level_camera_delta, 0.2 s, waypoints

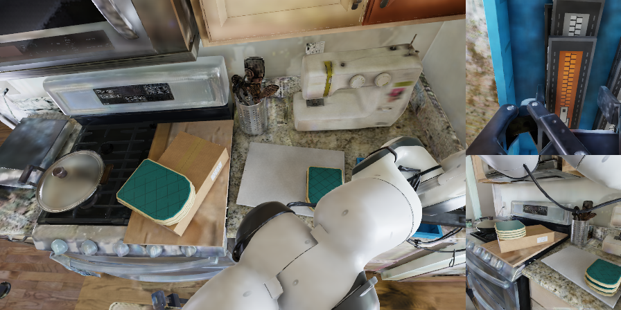R 434 814 308, 1 98 18, -99 -1 16, 60. Camera 847, -13 83 54, 99 15 0

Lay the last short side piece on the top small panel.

R504499502502501499501
